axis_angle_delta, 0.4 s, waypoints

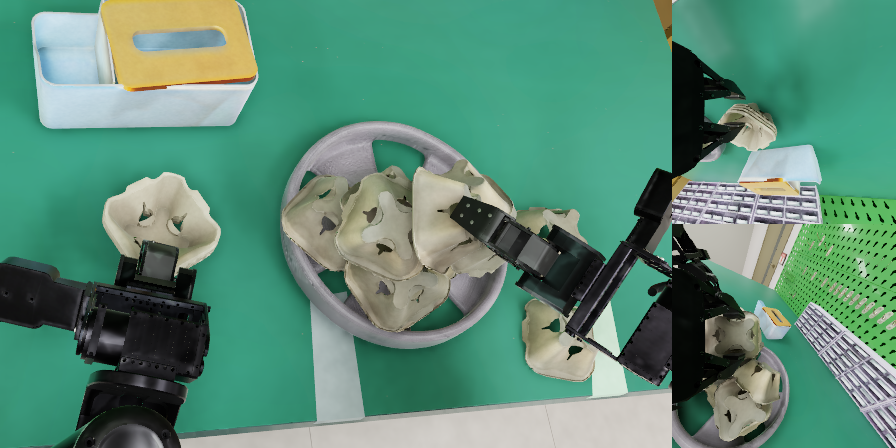R 473 -238 194, 72 51 -46, 6 -72 -69, 58. L 460 71 68, 57 -15 -80, 78 -18 59, 38. Camera 149 203 887, 39 -35 -85, -13 -93 33

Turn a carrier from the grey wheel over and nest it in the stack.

right position: 1.6 5.9 7.8; rotation: 0.99 0.10 0.06 20.7; gripper: 4.6
left position: 1.8 -2.8 9.1; rotation: -0.45 -0.66 -0.60 27.5; gripper: 1.4
